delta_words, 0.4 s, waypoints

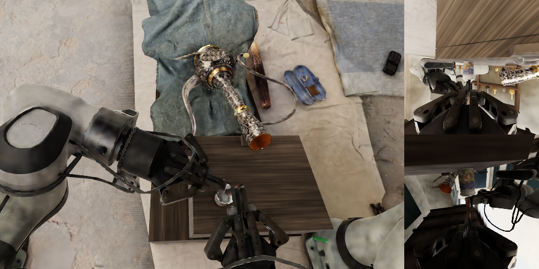R 97 440 79, -18 -30 94, -98 -3 -20, 7. L 72 492 106, 94 14 -32, 32 4 95, 6. Camera 885, 8 92 37, 100 -9 0

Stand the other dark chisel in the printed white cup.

R right 1 down 6 near 1 tipaway 0 close 7 L right 0 close 6
